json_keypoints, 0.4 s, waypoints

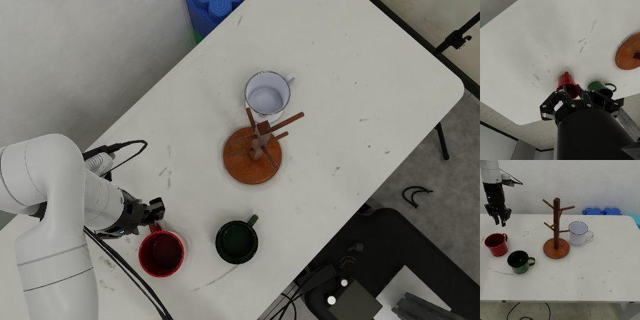R 507 256 146, -21 2 -98, -8 -100 0, 36. Camera 433 70 914, 13 -7 -99, -47 -88 0
{"arm": {"points": [532.0, 254.3, 263.6, 509.3, 284.4, 146.2, 504.6, 228.2, 146.2]}}

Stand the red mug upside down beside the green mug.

{"arm": {"points": [533.3, 254.8, 154.8, 510.5, 285.2, 37.4, 505.8, 228.3, 37.5]}}
